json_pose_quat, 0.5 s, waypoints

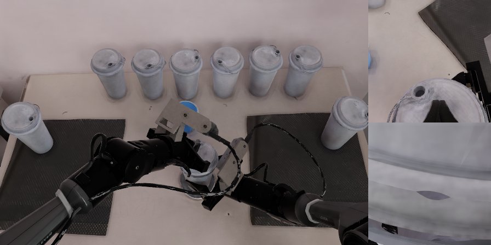R 319 -31 81, 52 76 -39, 82 -57 -1, 70. L 327 -20 196, 42 -52 -74, -64 -75 17, 0. Camera -2 -14 848, 52 2 -86, -1 -100 -3
{"right": {"position": [0.319, -0.031, 0.081], "rotation": [0.263, -0.739, -0.385, -0.487], "gripper": 0.070}, "left": {"position": [0.327, -0.020, 0.196], "rotation": [0.194, 0.886, -0.293, 0.302], "gripper": 0.000}}

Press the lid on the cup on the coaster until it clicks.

{"right": {"position": [0.319, -0.030, 0.081], "gripper": 0.065}, "left": {"position": [0.331, -0.030, 0.206], "rotation": [0.214, 0.889, -0.276, 0.296]}}
